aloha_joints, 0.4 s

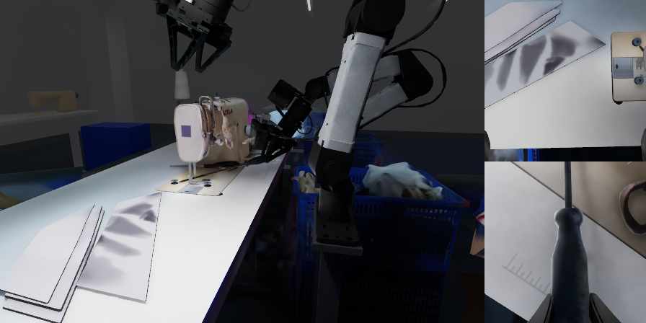R joints 2 34 18 -39 -9 -33, 188 -128 57, 55 17 -82, 55 -81 20, 23. L joints 13 78 99 -84 6 12, 276 203 306, 46 0 -89, -1 -100 -1, 98. Camera 45 723 265, 24 -94 -25, -97 -25 0
[0.221, 1.356, 1.726, -1.473, 0.101, 0.207, 1.00, 0.039, 0.602, 0.313, -0.688, -0.150, -0.577, 0.23]

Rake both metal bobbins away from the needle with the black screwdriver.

[0.221, 1.356, 1.726, -1.473, 0.101, 0.207, 1.00, 0.200, 0.609, 0.307, -0.599, 0.025, -0.412, 0.00]
